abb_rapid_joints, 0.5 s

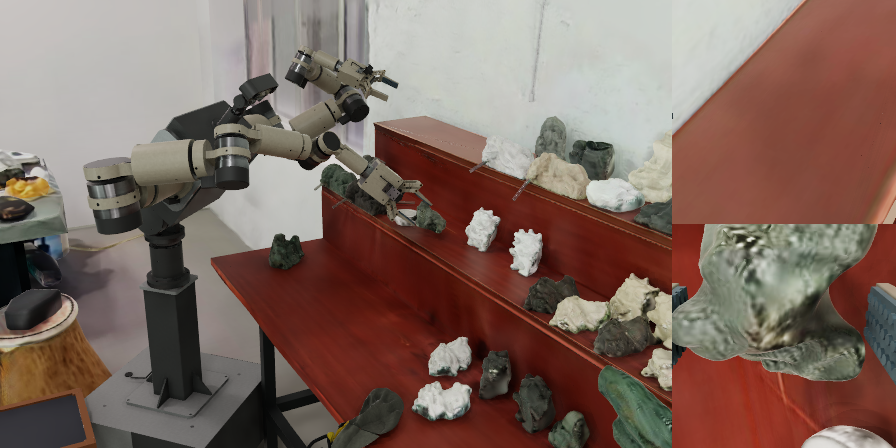R joints 47 105 149 44 82 -31 -42, 654 -25 256, 68 38 -63, -55 -31 -77, 60. L joints -72 58 -37 -115 -67 116 -47, 450 418 490, 93 2 -37, -12 -93 -34, 76. Camera 1038 -1740 861, -32 88 -34, 94 34 0
T_ROB_R: MoveAbsJ [46.9,105.0,149.2,43.7,82.2,-30.5,-41.8], vmax, fine, tool0;
T_ROB_R: g_MoveTo 60.2;
T_ROB_L: MoveAbsJ [-72.4,58.3,-36.9,-115.3,-66.9,116.4,-47.2], vmax, fine, tool0;
T_ROB_L: g_MoveTo 75.6;

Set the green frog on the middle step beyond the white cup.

T_ROB_R: MoveAbsJ [47.0,104.2,143.8,46.4,79.8,-26.3,-35.4], vmax, fine, tool0;
T_ROB_R: g_MoveTo 19.4;
